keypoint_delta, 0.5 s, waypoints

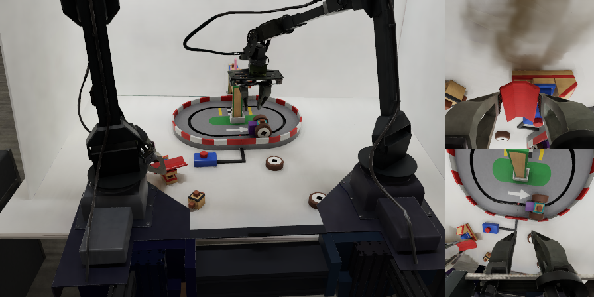R 88 557 1091, -5 100 6, 98 4 19, 30. L -167 651 916, 46 86 21, -42 0 91, 43. Camera 713, 0 55 84, 100 0 0

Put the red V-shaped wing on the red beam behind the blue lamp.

R500500500495500499504500501 L498506503519500460482500539
